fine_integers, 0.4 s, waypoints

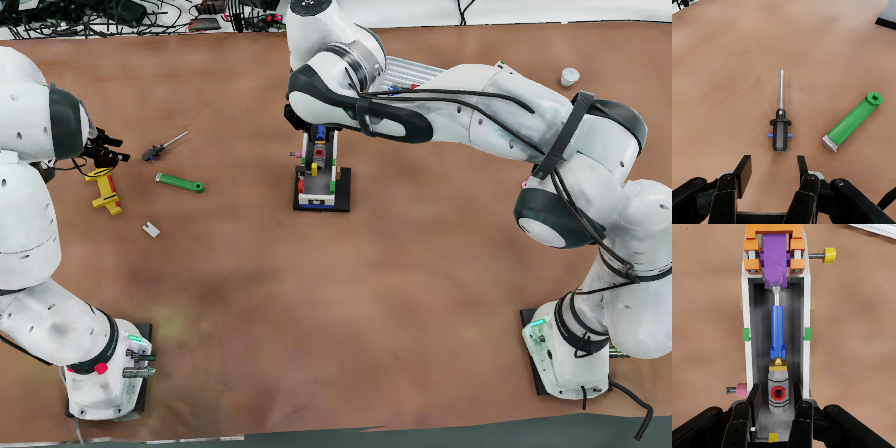R 389 25 288, -2 -1 -100, -8 -100 1, 35. L 513 551 75, 30 -57 -77, -87 -49 2, 49. Camera -271 20 1221, 43 -2 -90, -4 -100 0
38928,2542,28802,31313,-1274,-249,3507,51314,55060,7509,22968,-13362,8179,4914

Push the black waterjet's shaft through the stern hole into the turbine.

38905,2520,28793,31265,-1265,-333,3564,51054,55181,7062,22891,-13493,7953,4952
